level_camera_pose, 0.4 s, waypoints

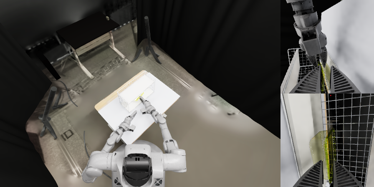R 10 1383 818, -50 26 83, -13 -97 22, 23. L -41 1366 636, 50 26 83, -14 97 -22, 22. Camera 1447, 0 84 54, 100 0 0
R502846454450526583487403522023 L490842409550526583486597478022

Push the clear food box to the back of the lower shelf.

R500847455452526584487403522024 L488841407549526583486597478024
